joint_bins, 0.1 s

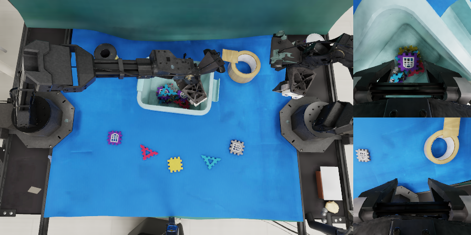R joints -35 -37 44 6 71 -26, 104 -294 190, 4 22 -97, 98 -18 0, 60. L joints 12 35 -14 2 63 -25, 111 -36 54, 5 -9 -99, -82 -57 1, 61. Camera -158 20 819, 21 -2 -98, 1 -100 2

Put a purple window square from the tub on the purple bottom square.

128 128 128 128 128 128 255 128 129 127 127 129 129 255
